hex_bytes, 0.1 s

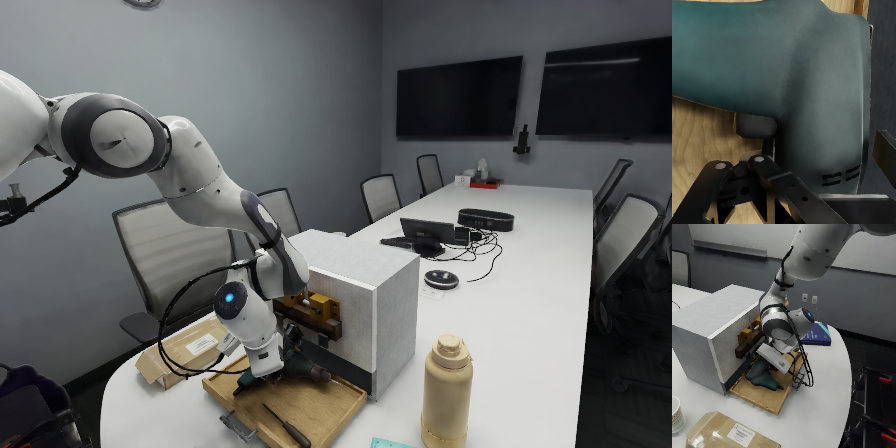R -137 602 707, 20 85 49, 51 -52 69, 73. Camera 664, -1 30 95, 100 3 0

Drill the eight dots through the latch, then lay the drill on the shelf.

7FE7F47F9800800800115
